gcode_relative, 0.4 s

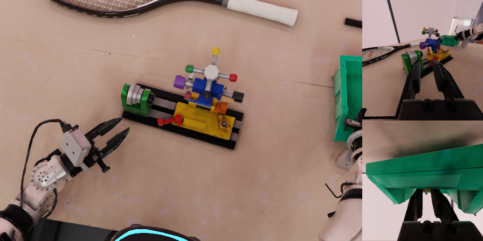R 432 -335 49, 85 -10 -51, 12 99 0, 15. L 281 145 93, 77 -64 3, -64 -77 1, 23. Camera 81 -19 936, 27 6 -96, 22 -98 0

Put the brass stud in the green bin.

T1 G91 G1 X0.1 Y0.6 Z-4.5 A-0.2 B-0.3 C0.0 S0.0
T2 G91 G1 X0.0 Y0.0 Z0.0 A0.0 B0.0 C0.0 S22.8
